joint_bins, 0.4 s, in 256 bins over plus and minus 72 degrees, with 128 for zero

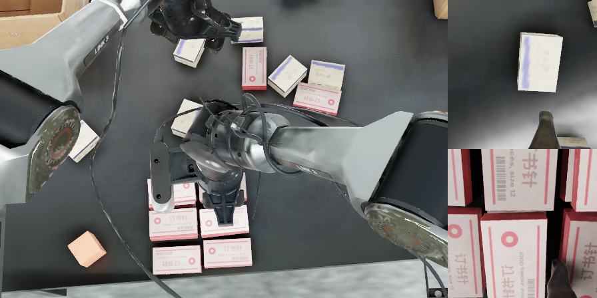R joints 57 122 -74 -1 45 -35, 206 26 40, 0 0 -100, 100 4 1, 41. L joints -28 129 -103 -1 61 -9, 409 55 98, 8 -6 -99, -35 -94 3, 53. Camera -3 -1 853, 31 3 -95, -3 -100 -4

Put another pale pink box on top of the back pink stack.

128 115 135 129 134 128 180 114 134 114 139 127 85 136
